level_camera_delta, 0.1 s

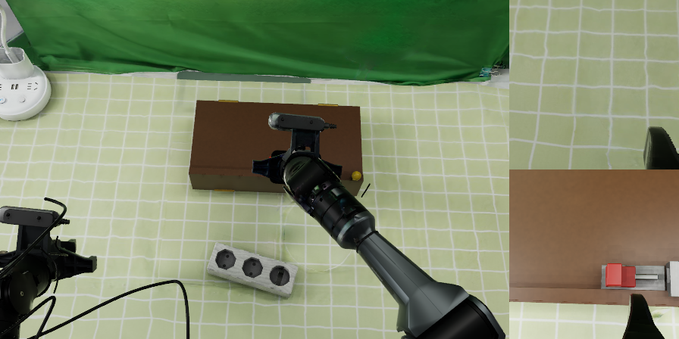R 63 871 414, -8 85 53, 100 10 -1, 30. L -305 855 258, 4 83 56, 100 -1 -6, 23. Camera 1027, 0 91 42, 100 0 0

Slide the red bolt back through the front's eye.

R488507503500503500499 L500500500500500500501
